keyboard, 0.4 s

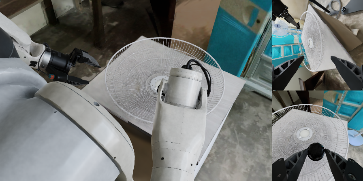R 150 652 527, 16 78 60, 96 1 -26, 49. L -154 634 617, 76 62 18, -60 78 -15, 82. Camera 758, 0 76 65, 100 -1 0

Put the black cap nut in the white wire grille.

R> a13 f12 w50 k2 j1 x41 L> a10 r19 w1
